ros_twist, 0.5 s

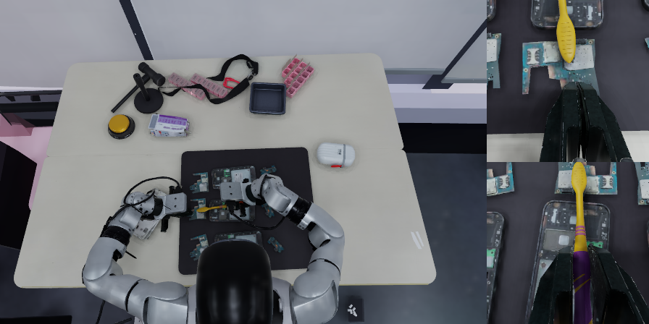R 267 31 31, -8 67 -74, 100 8 -4, 12. L 255 144 17, -1 -68 -74, -100 3 -1, 0. Camera -1 -19 989, 38 0 -92, -5 -100 -2

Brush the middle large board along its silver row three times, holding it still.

right_twist: {linear: {x: 0.034, y: 0.001, z: 0.003}, angular: {x: 0.02, y: -0.15, z: -0.13}}
right_gripper: {position: 0.000}
left_twist: {linear: {x: 0.000, y: 0.000, z: 0.000}, angular: {x: 0.00, y: 0.00, z: 0.00}}
left_gripper: {position: 0.000}
